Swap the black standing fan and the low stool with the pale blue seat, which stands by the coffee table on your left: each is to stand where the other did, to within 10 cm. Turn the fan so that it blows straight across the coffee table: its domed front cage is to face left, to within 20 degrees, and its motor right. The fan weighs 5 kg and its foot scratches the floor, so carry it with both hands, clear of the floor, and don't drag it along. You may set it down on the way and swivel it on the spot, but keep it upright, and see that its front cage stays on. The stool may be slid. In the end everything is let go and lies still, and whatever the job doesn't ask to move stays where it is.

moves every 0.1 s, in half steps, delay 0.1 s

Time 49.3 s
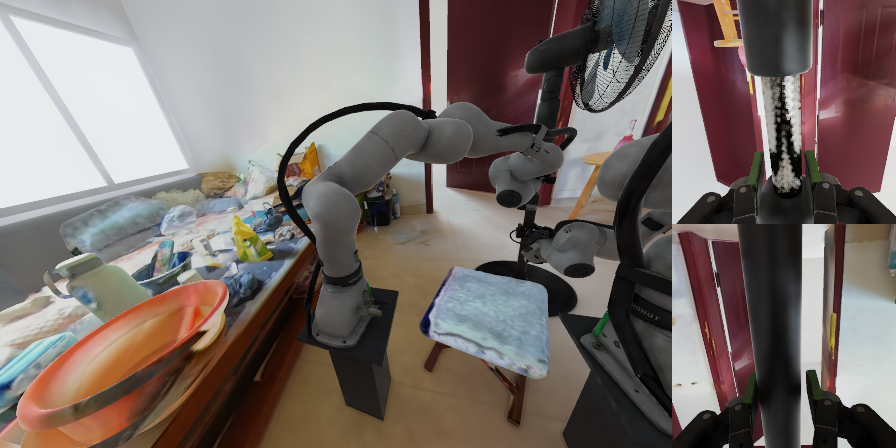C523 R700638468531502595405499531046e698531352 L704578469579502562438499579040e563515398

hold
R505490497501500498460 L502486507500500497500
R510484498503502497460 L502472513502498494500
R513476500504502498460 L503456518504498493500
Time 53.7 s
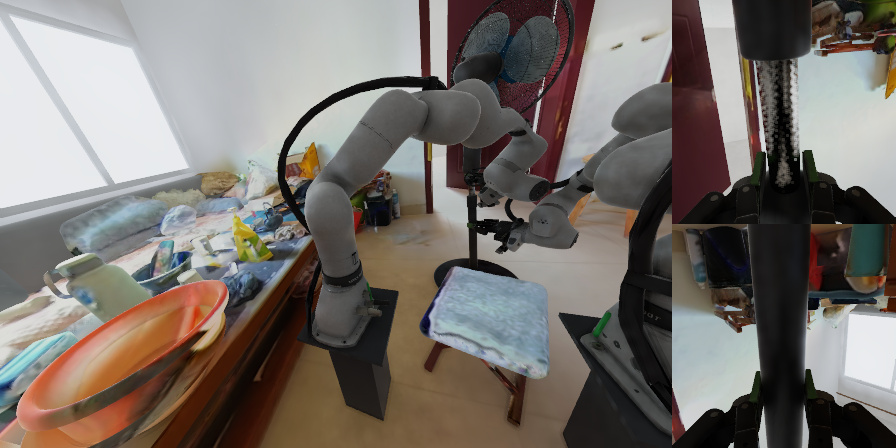C523 R647633486444505583417499444037e686530368 L647573492498503600400500498036e560500387

R541404551527502515490 L468360525533484499490
R541406551525502516490 L465362525531484500490
R538414548524502515490 L464372527531484500490
R533422541521502515490 L465382525528486501490
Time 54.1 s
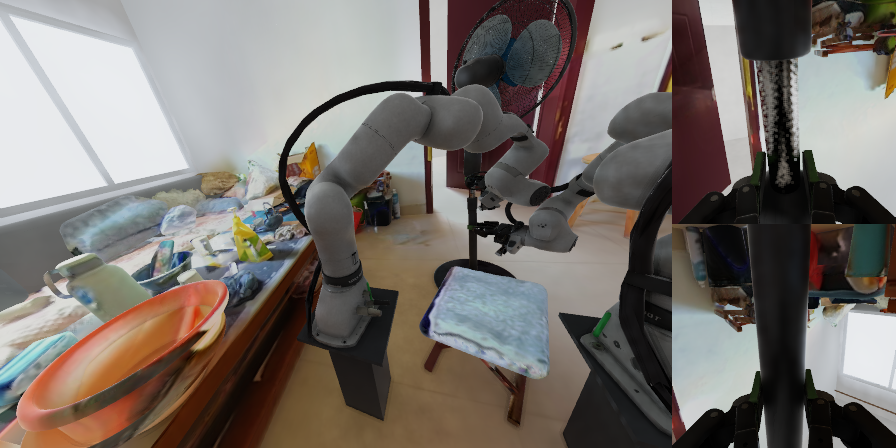C523 R647636487444503583417500444037e686534368 L648575492497502600400500497036e561503387

R528430537518502513490 L465392523526486501490
R521440531514500512490 L467410520521488500490
R513452524511498509490 L471428515516490500490
R497482513503494505540 L479474506507494501540
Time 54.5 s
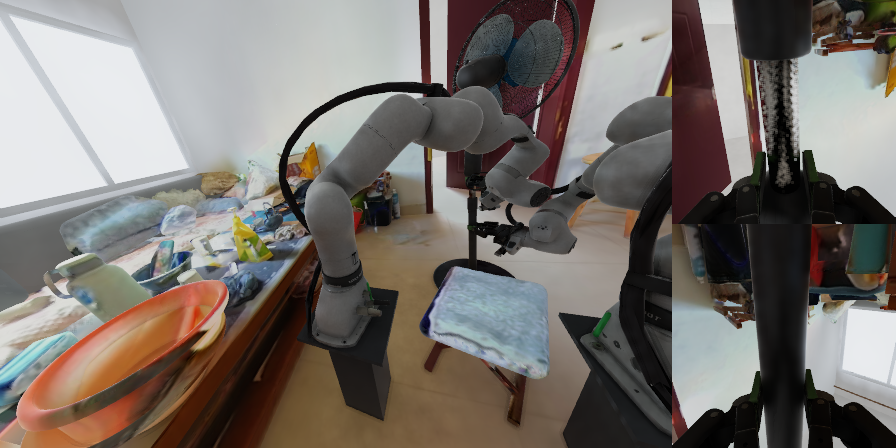C523 R647636487444501583417500444037e686535368 L648575492497501600400500497036e562504387

R479512500497492500540 L488520495496498502540
R479512500497492500540 L488520495496498502540
R476512498496492502540 L487516497497498500540
R479506500497492503535 L485506503500498500536
